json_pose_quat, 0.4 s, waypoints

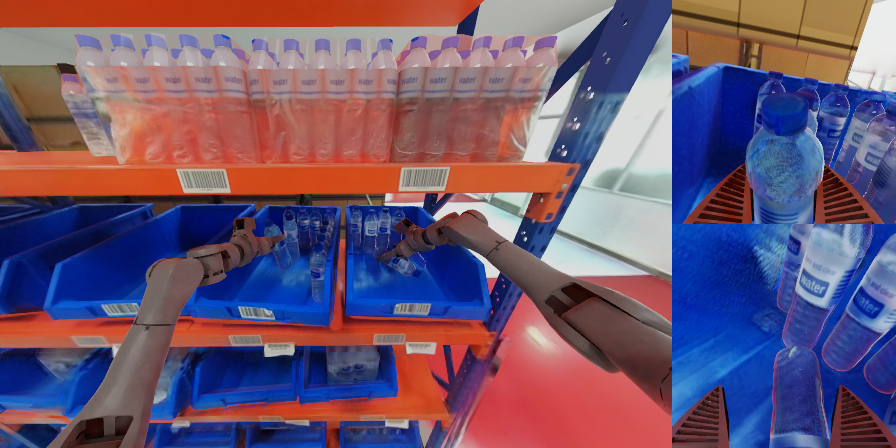R 785 -204 88, 64 36 -68, 62 -76 19, 104. L 735 270 195, 94 -16 -31, -11 -98 18, 61. Base. Camera 52 24 565, 91 0 -41, 0 -100 0
{"right": {"position": [0.785, -0.204, 0.088], "rotation": [0.050, -0.850, -0.343, -0.398], "gripper": 0.104}, "left": {"position": [0.735, 0.270, 0.195], "rotation": [0.106, 0.809, 0.010, 0.578], "gripper": 0.061}, "base": [0.000, 0.000, 0.000]}

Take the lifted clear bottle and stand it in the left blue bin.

{"right": {"position": [0.792, -0.215, 0.090], "rotation": [0.037, -0.857, -0.338, -0.387], "gripper": 0.105}, "left": {"rotation": [0.106, 0.809, 0.010, 0.577], "gripper": 0.020}}
